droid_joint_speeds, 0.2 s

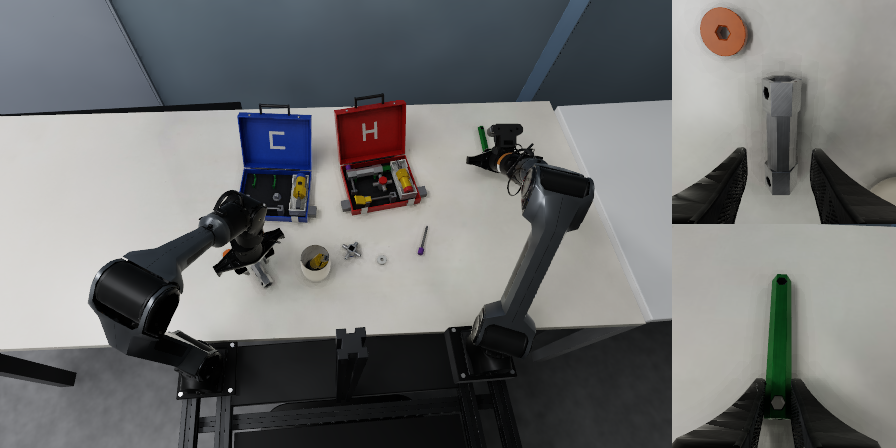R joints -21 130 -73 -69 -15 55, 518 -438 19, 71 -3 -70, -5 -100 0, 18. L joints -27 88 -49 3 59 -64, 212 191 52, -1 0 -100, 52 -85 0, 42. Camera -153 26 922, 47 -3 -88, -5 -100 0

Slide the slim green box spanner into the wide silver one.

[0.00, 0.00, 0.00, 0.00, 0.00, 0.00, 0.95, 0.01, 0.23, 0.19, 0.01, -0.42, -0.03, 0.56]
